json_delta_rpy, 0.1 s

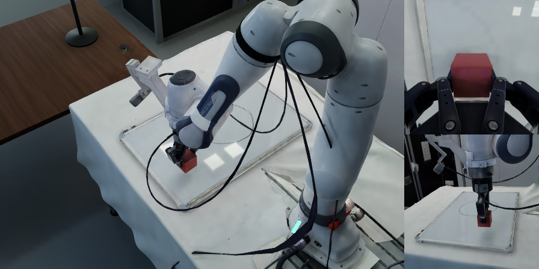R 393 173 81, -1 1 -100, 5 -100 -1, 51. Camera -286 639 1136, 52 -41 -75, -61 -79 0

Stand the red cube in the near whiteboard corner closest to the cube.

{"arm": {"position": {"x": -7.2, "y": 5.5, "z": -3.6}, "rotation": {"roll": 0.0, "pitch": -0.1, "yaw": -0.6}, "grip": 0.12}}
